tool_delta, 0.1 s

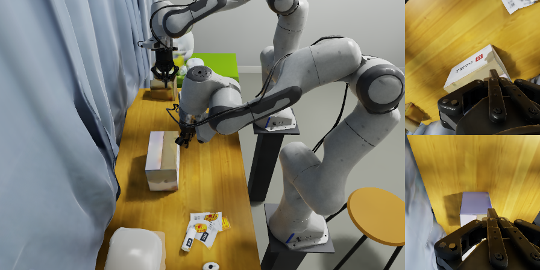R -166 790 1069, 2 94 -34, 100 0 4, 1. L -61 792 705, -15 98 10, -54 0 -84, 0. Camera 1084, 0 72 69, 100 0 0

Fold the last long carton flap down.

R500500500500500500499 L500504501500498500501
